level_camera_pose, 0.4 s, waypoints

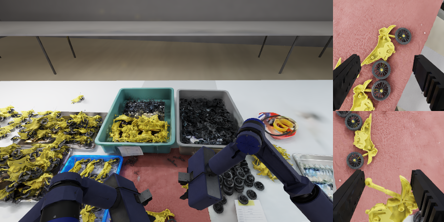R 58 531 244, -44 90 5, 10 0 99, 39. L -56 542 185, 47 87 14, 49 -13 -86, 47. Base. Camera 653, 0 63 78, 100 0 0
R515633311456590505510500599039 L486636296547587514549487414047 B500500500

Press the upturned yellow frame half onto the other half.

R513615302408539504502494600033 L487624297592537511515491402046 B499500500
